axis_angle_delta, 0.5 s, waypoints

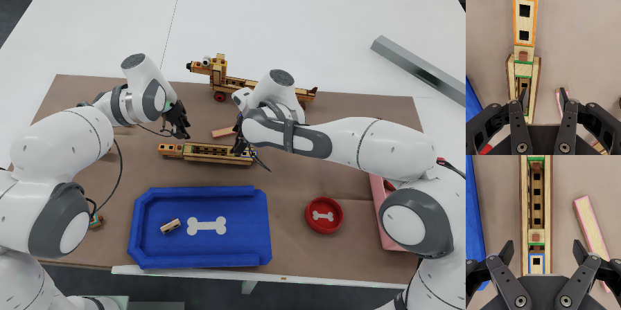R 577 13 99, 0 35 -94, 100 -2 -1, 87. L 601 183 111, 5 -29 -95, 99 11 2, 50. Camera 0 -1 975, 51 1 -86, 6 -100 2

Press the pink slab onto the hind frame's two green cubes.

right position: -1.3 -3.5 -0.6; rotation: 1.00 -0.07 0.02 9.1; gripper: 8.7
left position: 4.7 -8.1 -1.0; rotation: 0.27 0.19 0.94 6.8; gripper: 5.0
